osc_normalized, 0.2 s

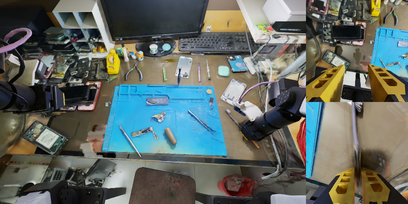R 246 -329 10, 2 5 -100, 50 -87 -3, 10. L 247 315 207, 41 8 -91, 18 -98 -1, 46. Camera 61 -6 552, 49 6 -87, 6 -100 -4

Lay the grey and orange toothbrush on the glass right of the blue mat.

[0.000, -0.001, -0.005, 0.008, 0.014, 0.000, 0.42, -0.040, -0.206, -0.078, -0.066, -0.023, 0.103, -0.02]
